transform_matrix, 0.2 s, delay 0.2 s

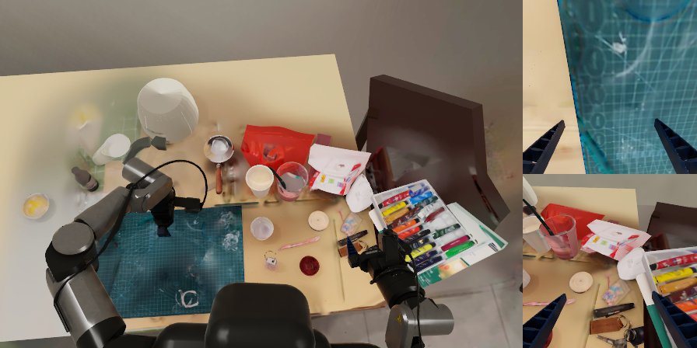R 345 -309 176, 80 23 -56, 27 -96 0, 101. L 415 283 17, -8 -2 -100, -99 -11 8, 101. Camera 66 -34 1246, 39 2 -92, 5 -100 0
right matrix: 0.535 0.273 0.800 0.345 0.149 -0.962 0.228 -0.309 0.831 -0.003 -0.556 0.176; gripper: 0.101
left matrix: 0.112 -0.990 -0.083 0.415 -0.994 -0.111 -0.017 0.283 0.008 0.084 -0.996 0.017; gripper: 0.101

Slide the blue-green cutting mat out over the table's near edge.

left matrix: 0.113 -0.990 -0.083 0.408 -0.994 -0.112 -0.016 0.284 0.007 0.085 -0.996 0.014
